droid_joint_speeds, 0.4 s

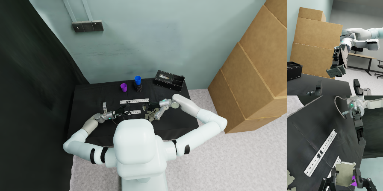R joints 90 69 -107 -109 5 -33 19, 383 -67 228, 16 88 -44, 45 33 83, 36. L joints -37 51 69 -81 -82 -25 -65, 384 73 227, 11 -96 26, -97 -5 22, 60. Camera -177 -25 1336, 52 -3 -85, -10 -100 -2

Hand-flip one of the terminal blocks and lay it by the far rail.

[-0.29, -0.14, 0.23, 0.30, -0.20, -0.52, -0.46, 0.67, 0.17, -0.24, -0.04, 0.02, -0.20, -0.18, -0.04, 0.15]
